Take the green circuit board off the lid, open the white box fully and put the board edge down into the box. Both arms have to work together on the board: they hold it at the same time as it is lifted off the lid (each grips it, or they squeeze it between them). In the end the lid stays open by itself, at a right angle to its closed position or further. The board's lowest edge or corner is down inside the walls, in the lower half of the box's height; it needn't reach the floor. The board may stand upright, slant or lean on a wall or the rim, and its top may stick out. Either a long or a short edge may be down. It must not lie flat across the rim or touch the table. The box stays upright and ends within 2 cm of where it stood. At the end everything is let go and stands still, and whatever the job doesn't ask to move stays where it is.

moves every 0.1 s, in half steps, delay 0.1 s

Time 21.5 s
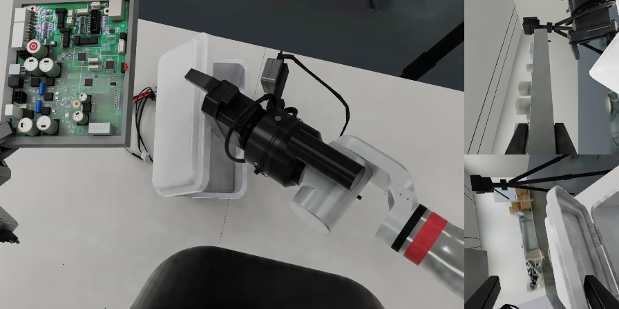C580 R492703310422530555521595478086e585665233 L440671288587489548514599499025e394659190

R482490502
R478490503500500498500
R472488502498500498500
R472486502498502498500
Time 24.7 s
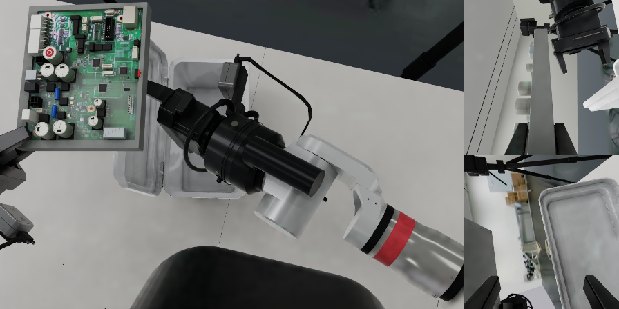C580 R479698304418532548524595479086e580667235 L444677288587489548513599499025e396662191

R526504498502490502500 L512522499
R526502498504492501500 L512522499
R525502494505490503500 L514526499
R530504495505490503500 L518526500
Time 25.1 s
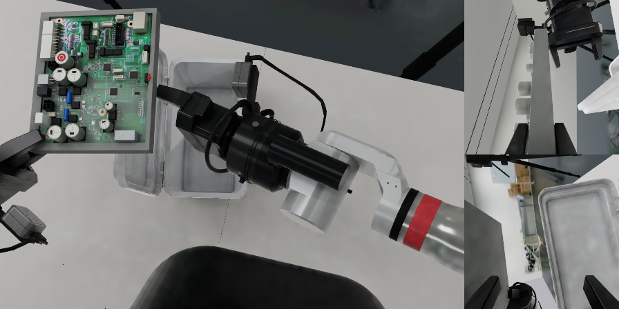C580 R484698302414528542523596483086e585656241 L446682288587489548513599499025e398664191

R526504498504492501500 L516520498
R524502499504490501500 L514522499
R526498496505488503500 L514524499
R528498498507490503500 L516524498
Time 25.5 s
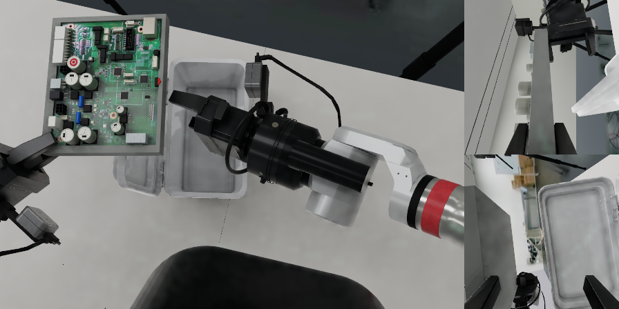C580 R488699301411525537521597486086e587647246 L449686288587489548513599499025e400667192

R524500497507492503500 L516522498e521520501
R516494498505490503488 L514520499e520518499
R513488501505490503488 L512516499
R509484502504492501493 L512516499
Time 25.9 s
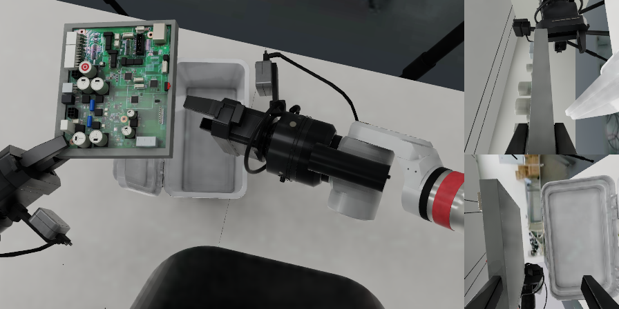C580 R492698300407521531519598490081e587643248 L451690288587489548513599499025e403670192

R506486501502492502500 L512514499
R506486501505492503500 L512512499
R505490503505494503500e503504497 L512512497
R502492502e505508495 L510510498
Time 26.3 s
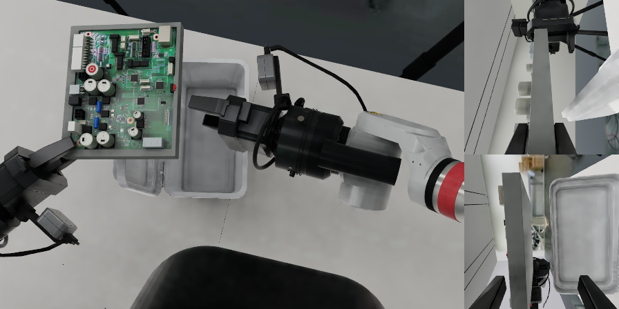C580 R494695300405518525517598495074e586640249 L453693288587489549513599499025e404671193

R502490502502498502486 L506506499
R500488502502496502486 L504502499
R498488502502496502493 L503502497
R499490504 L503500497
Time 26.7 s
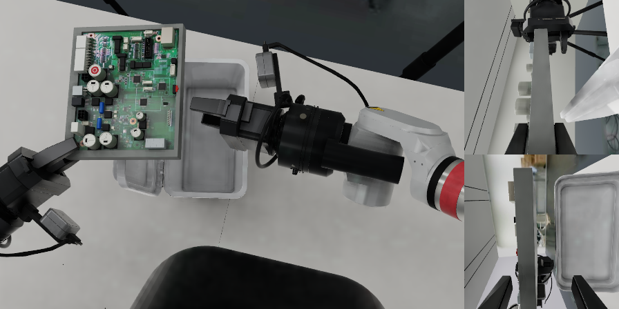C580 R494694299404516523516599496061e587641249 L454694288587489549513599499025e405672193

R498492502500498502500 L504500499
R498492500500496502500
R500494500e503506495
R498492502e505508495
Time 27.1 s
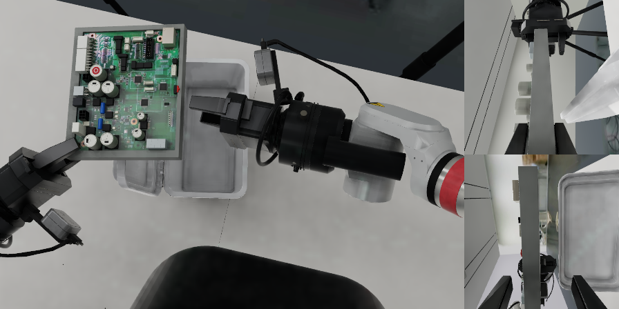C580 R493692299403515521515599497061e586640249 L454694288587489548513599499025e405672193

R501492504502500502500
R500492502
R500492502502498502500
R501490504
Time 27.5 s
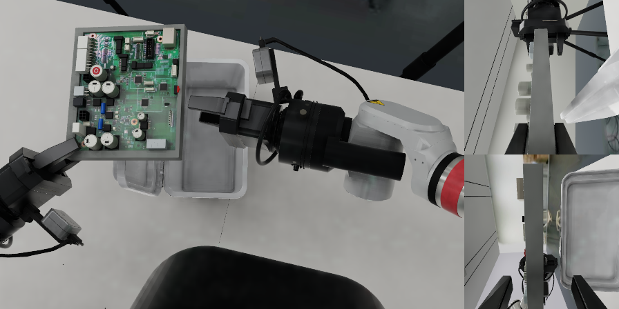C580 R493691299403515520515599498061e587641249 L454694288587489548513599499025e405672193

R499492504502498500500
R498492502
R498492502500498502500
R500494500
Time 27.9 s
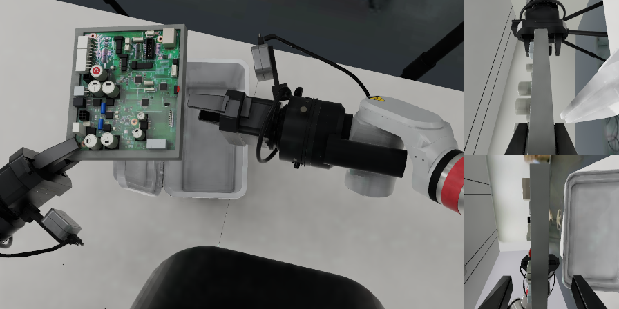C580 R493690299403514519514599499061e587640249 L454694288587489548513599499025e405672193

hold
hold
hold
hold
R489500505502506500490
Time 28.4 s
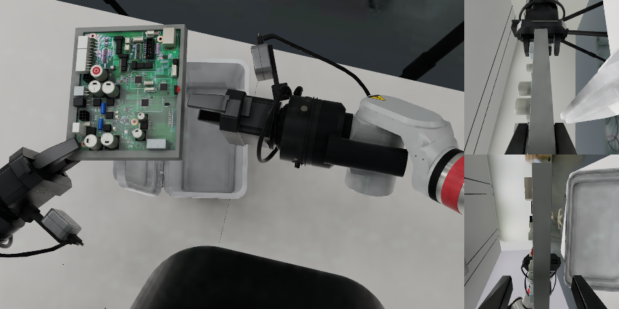C580 R493689299403513518513599499061e586640249 L454694288587489548513599499025e405672193

R477502509502512500490
R471502509500516500494
R471502507500516500489
R470502505500516502489
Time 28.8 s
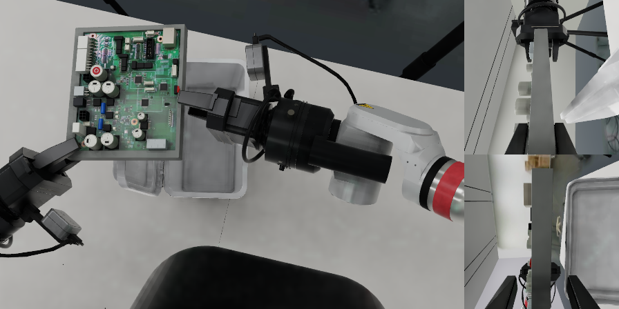C580 R490690301404514526515599499051e586643248 L454694288587489548513599499025e405672193

R471502507500516502494
R484500504498510502460
R496498501498504502460
R500500500500500500474
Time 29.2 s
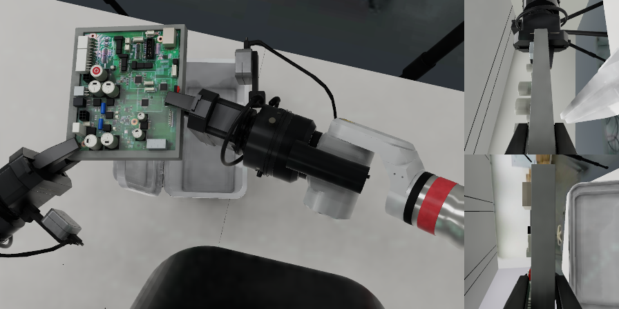C580 R485690302407513535514599498024e586650245 L454694288587489548514599499025e405672193

R500498500500500500479
R500498502500500500479
R500500502500500500479
L500500500500498500522
L500502500500498500522
L500502500500500500519
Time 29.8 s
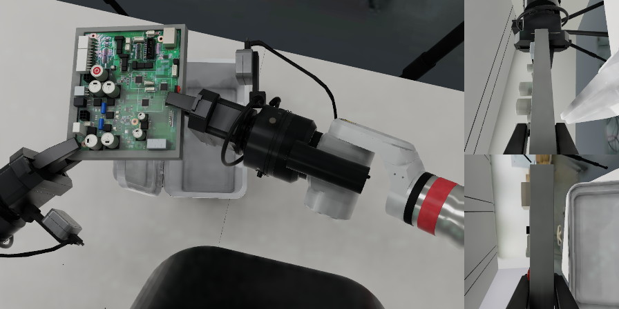C580 R485691302407514535514599498022e586650245 L454694288587488548514599499035e405672193

R498496498 L498504498
R498496498
R498496500
hold
R508496500 L488502494500500500514
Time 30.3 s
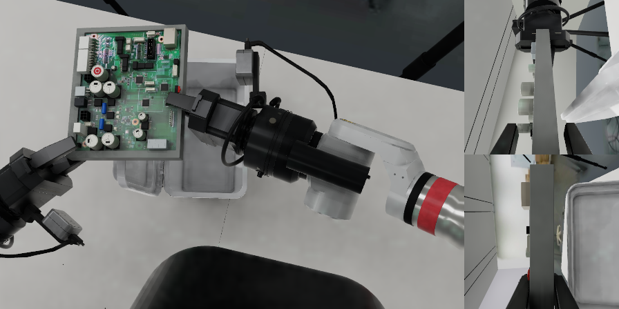C580 R485691302407514535514599498022e586650245 L454694288587488548514599499046e405672193

R518498500 L479504488500500500514
R524500499 L472504486500500500508
R524502497 L472504486
R516502498 L479504490
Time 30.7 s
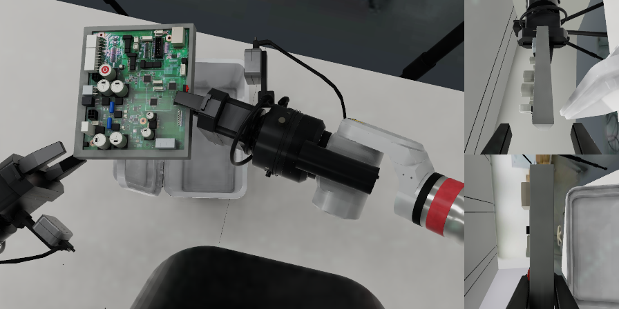C580 R488690302407513535514599498022e588648245 L451694285587488548515599499059e405671192

R520502499 L487502495500500502509
R526500498499500496490 L491500496500500502509
R533500499500502492490 L490502494500500500506
R528498498500500492490 L490502494
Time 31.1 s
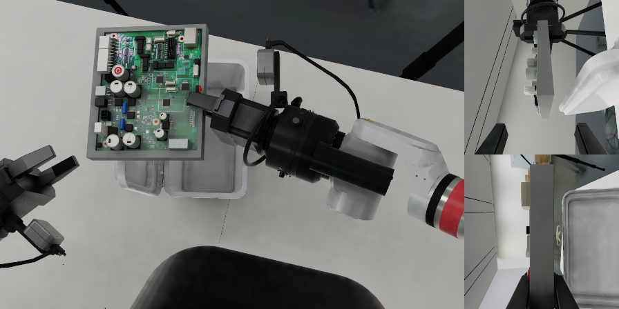C580 R493690302408515535515599498022e591646244 L448695284587488548514599499068e404671192

R531500499501500494490 L489502496
R531498499501500494490 L489500496
R530498497 L488500494
R526498498501500496490 L490500494
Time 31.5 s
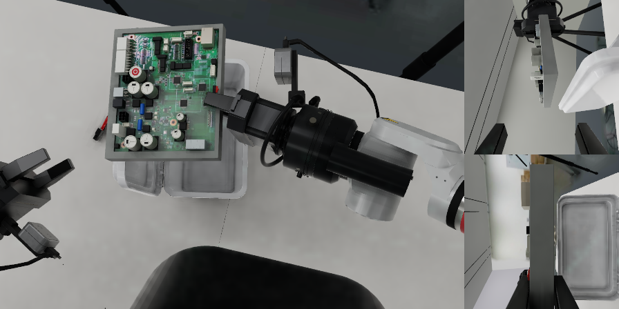C580 R498690302408519536519598498022e594642243 L446695283587488548514599499068e404670191

R528502498500500492490 L490502494500500500509
R529502500499500488490 L488502494500500500509
R531502499499500486490 L486502493500500502505
R531502499501500487490 L486502493
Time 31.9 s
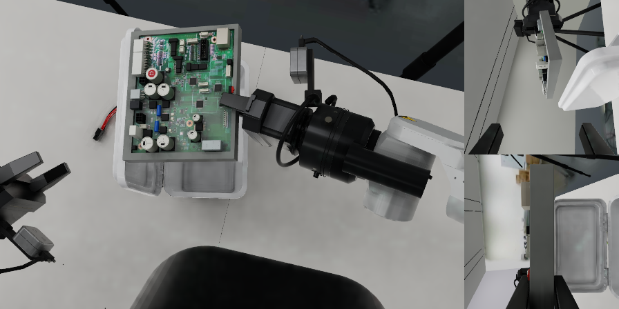C580 R504690302410524535526597498022e597637242 L444695282587488548514599499077e404670191

R533502499501502487490 L486502493
R529502500499502488490 L488500494
R522506499500500482490 L482502492500500500509
R518510500501500475490 L477502489500500500509
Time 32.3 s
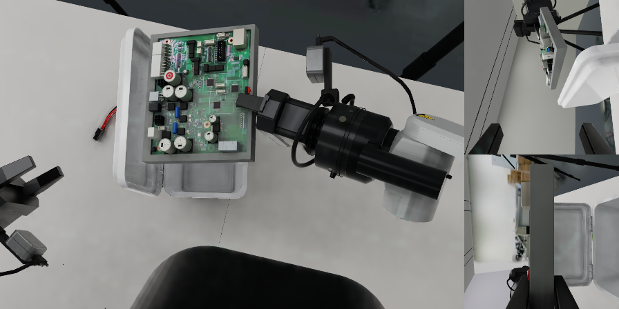C580 R509690301412531536533595498022e600632241 L442696281587488548514599499077e403669191

R518510500501500475490 L477504489498500500505
R510506500499500486490 L486502493
R506510501499500480490 L495500497
R506518499499500467490
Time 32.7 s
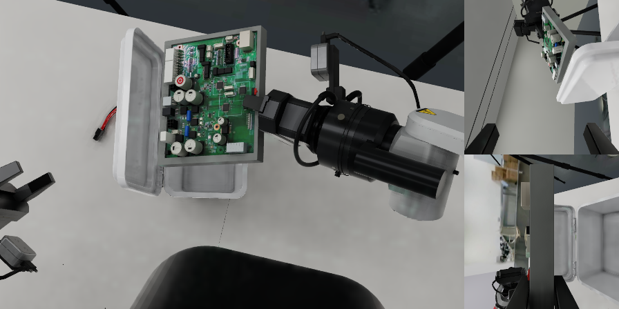C580 R512691301417543536546589499022e600626242 L438696279587488549514599499085e402668190

R500516500500500463490
R494514499501498467490
R494510499501498475490
R498512500499500478490
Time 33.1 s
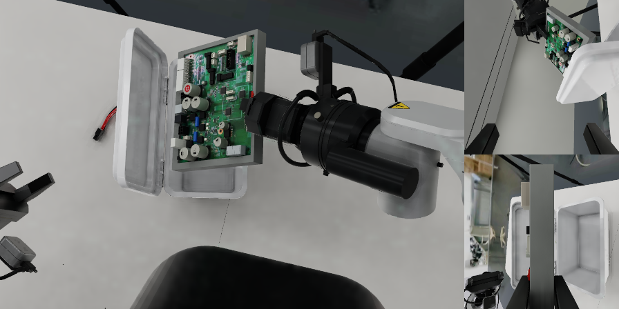C580 R512695301431563535567575498022e594616247 L438696279587488549514599499085e402668190

R498514500499502478490 Le488492503
R496512501499500480490 Le488490503
R498510500500500484490
R500508502500500484490
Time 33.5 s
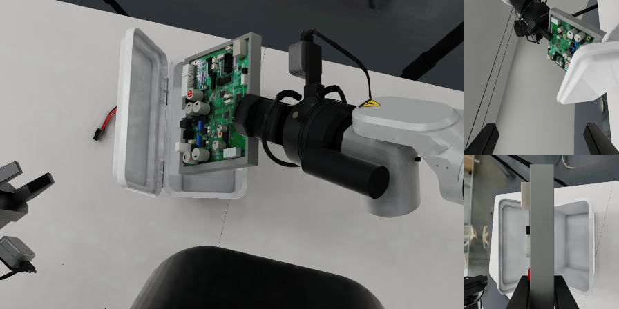C580 R511697301440572535576564498022e588610251 L438696279587488548514599499085e401667191

R500508500498500484490
R498508502500500484490
R501508504501500485490e487498507
R500506502499500488490e495504503
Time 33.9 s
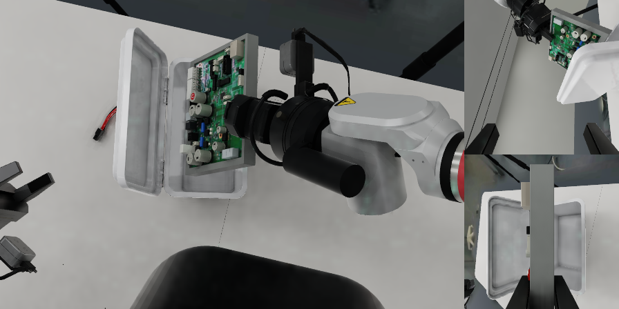C580 R510699301448578535583555498022e582607253 L438696279587488548514599499085e401667191

R500506502498504492490
R502506502500502492490
R500504502500500492490
R500506502500500490490 Le491492504
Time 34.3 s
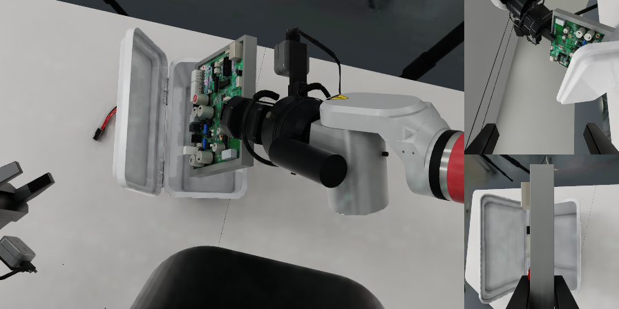C580 R509700301453582534586550497022e581607254 L438696279587488548514599499085e400667191

R503506503501500487490e498514502 Le489492505
R503506503501502487490e507522503
R501506504498504492490
R500506502500500490490
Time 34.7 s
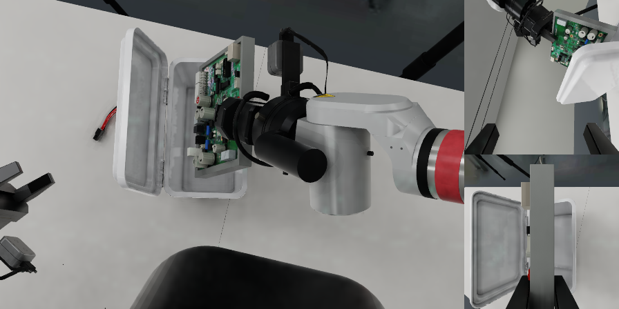C580 R509701301460585534590544498022e579609255 L438696279587488548514599499085e399666191

R503506503502500489490
R503506503500502490490e504524501
R505504503501502494490e512526499
hold
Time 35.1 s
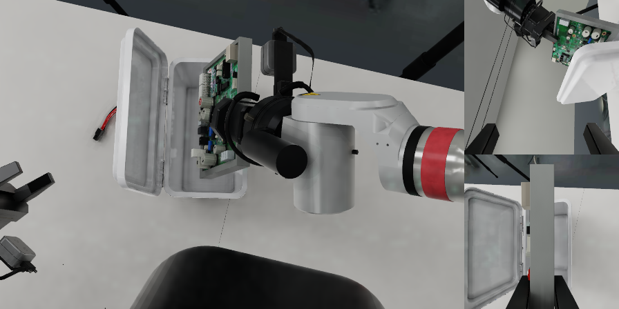C580 R509702301465587534593538498022e577610256 L438696279587488548514599499085e399666191

R505502503
R505502503
R505502503
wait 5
R502512500
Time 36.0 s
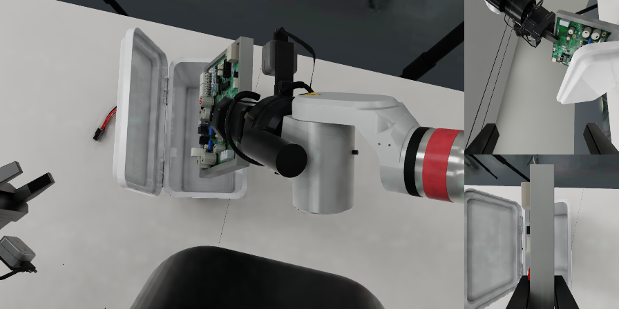C580 R509702301465587535593538497022e578612256 L438696279587488548514599499085e399666191

R502524500
R500530498
R497532497e514550497
R499532496e515556495
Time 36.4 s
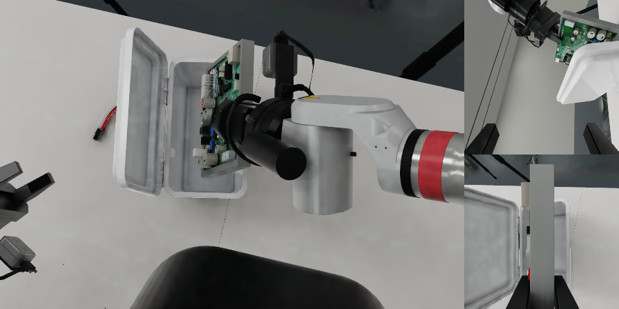C580 R509706302466587535593537498022e578615256 L438696279587488548514599499085e399666191

R497530497
R498528500
R496518499
R497520497e505530495
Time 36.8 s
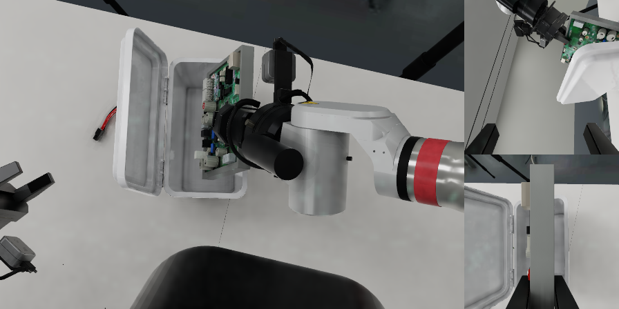C580 R509712302466587535593537497022e580623256 L438696279587488548514599499085e399666191

R498526498e507538494
R497532497
R497528497
R495528497
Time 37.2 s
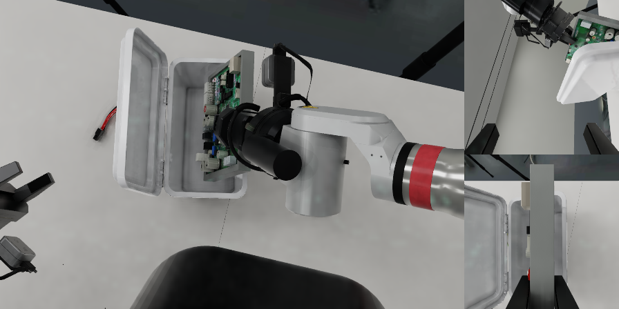C580 R510717302466587535593537497022e580629255 L438696279587488548514599499085e399666191

R497530497
R497528497
R497520497
R497518497e503526493
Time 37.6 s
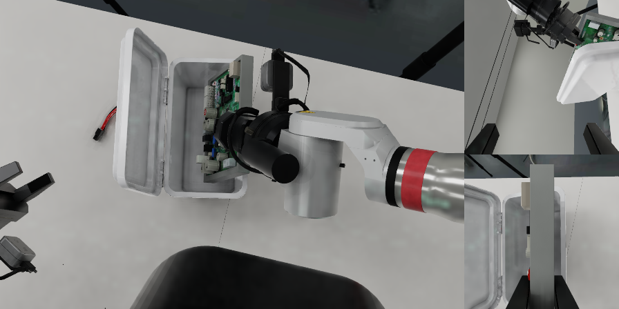C580 R510722302466587535593537497022e579633255 L438696279587488548514599499085e399666191

R499520496e504528491
R497520497
R496516499
R496514499
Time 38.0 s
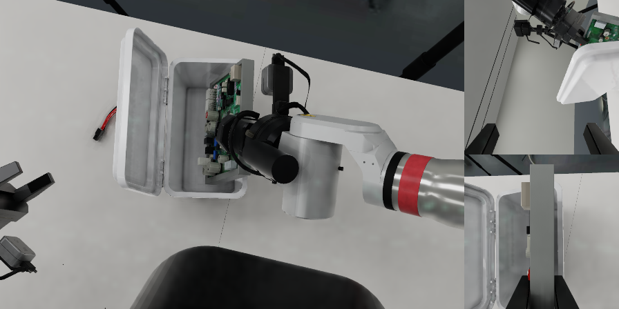C580 R510726302466587535593537497022e579637254 L438696279587488548514599499085e399666191

R498514498
R497512497
R497512497
R497510497
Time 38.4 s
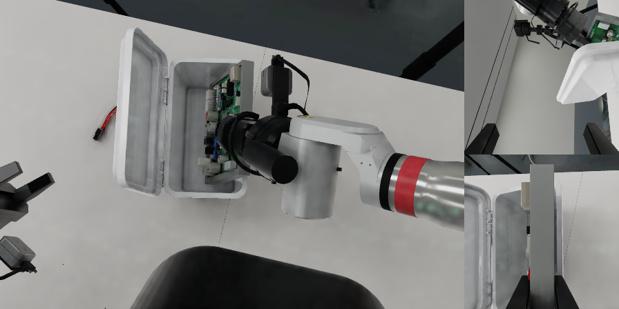C580 R510728302466587535593538497022e579639254 L438696279587488548514599499085e399666191

R497510497
R497510497
R497508497
R497508497
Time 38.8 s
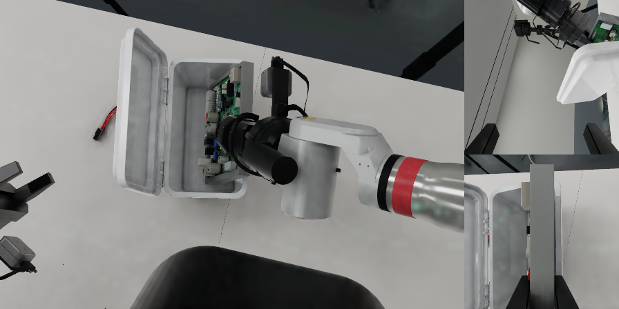C580 R510730302466587535593538497022e578640254 L438696279587488548514599499085e399666191

R495508497e501514496
R495508497e503514493
R495506497
R496504499
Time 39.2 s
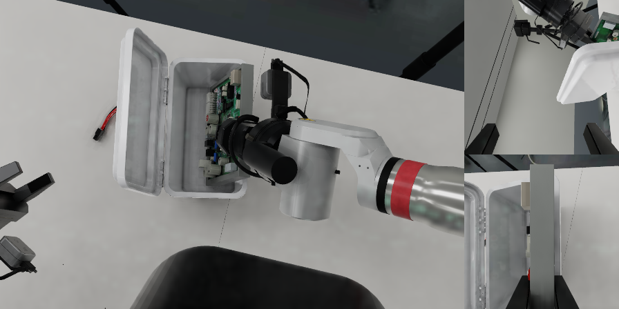C580 R510732301466587535593537497022e578642253 L438696279587488548514599499085e399666191

R496504499
R495506497
R495506497
R495506497
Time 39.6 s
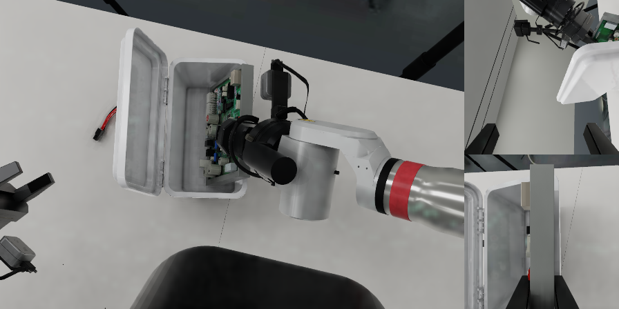C580 R510733302466587535593537497022e578643253 L438696279587488548514599499085e399666191

R496506499
R497504497
R497502497
R497502497
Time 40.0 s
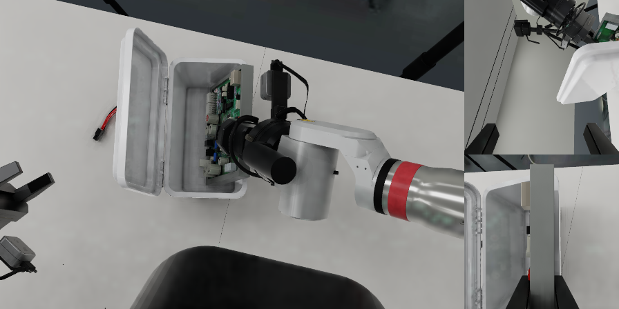C580 R510734302466587535593537497022e578644253 L438696279587488548514599499085e399666191

R497502497
R497500497
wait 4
R498500498500498500519
R498500500500498500519
R500500502502500500515
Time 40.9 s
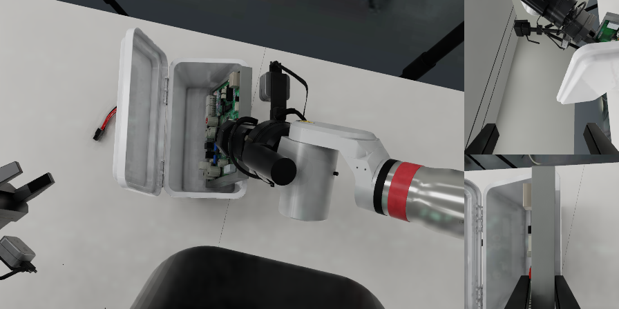C580 R509734301465587535593538498031e578644253 L438696279587488548514599499085e399666191

hold
R502502498
hold
hold
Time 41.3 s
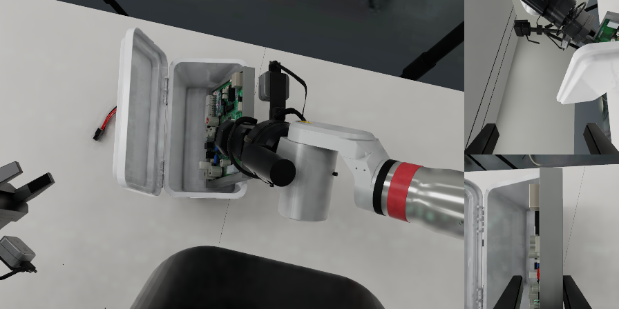C580 R509734301465587535593538498040e578644252 L438696279587488548514599499085e399666191

R505490497500500500507
R508480492500500500507
R510472491500500500505
R509470494
R509472494
